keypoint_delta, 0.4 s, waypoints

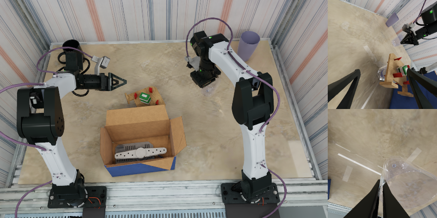R 154 832 585, 2 100 4, 84 -4 54, 7. L -182 804 582, 87 41 27, 49 -71 -50, 90. Camera 936, -1 87 50, 100 1 0

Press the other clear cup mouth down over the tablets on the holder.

R505489504412475518397487515 L530525546494420507544471473
